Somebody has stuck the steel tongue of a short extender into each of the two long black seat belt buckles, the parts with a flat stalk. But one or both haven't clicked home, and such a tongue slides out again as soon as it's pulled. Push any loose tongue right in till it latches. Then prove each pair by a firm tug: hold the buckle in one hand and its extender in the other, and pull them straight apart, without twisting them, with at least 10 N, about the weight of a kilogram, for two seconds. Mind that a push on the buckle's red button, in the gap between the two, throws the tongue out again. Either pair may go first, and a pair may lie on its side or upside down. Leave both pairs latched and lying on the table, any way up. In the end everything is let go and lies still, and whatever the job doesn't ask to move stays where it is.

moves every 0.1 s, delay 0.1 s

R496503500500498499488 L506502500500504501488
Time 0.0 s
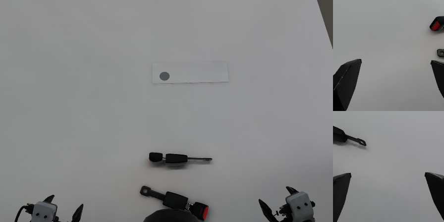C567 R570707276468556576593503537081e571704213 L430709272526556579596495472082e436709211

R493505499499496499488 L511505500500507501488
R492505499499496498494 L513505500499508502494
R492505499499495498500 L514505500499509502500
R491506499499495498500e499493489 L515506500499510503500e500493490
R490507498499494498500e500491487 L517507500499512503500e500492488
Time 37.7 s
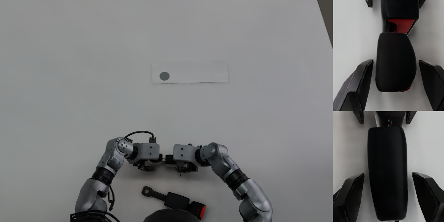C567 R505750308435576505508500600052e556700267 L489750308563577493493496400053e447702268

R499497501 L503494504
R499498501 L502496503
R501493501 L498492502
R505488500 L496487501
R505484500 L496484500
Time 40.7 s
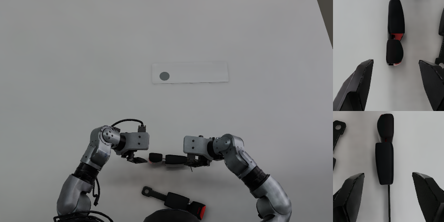C567 R512728308435576506508499600052e565690267 L482728310564576495493498400053e439692268

hold
hold
hold
hold
hold
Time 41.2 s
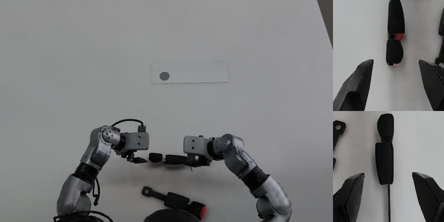C567 R512728308435576506509499600052e565690267 L482728310564576494493498400053e439692268

hold
hold
hold
hold
hold
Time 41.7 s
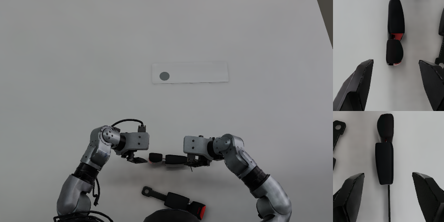C567 R512728308435576506509499600052e565690267 L482728310564576494493498400053e439692268

done
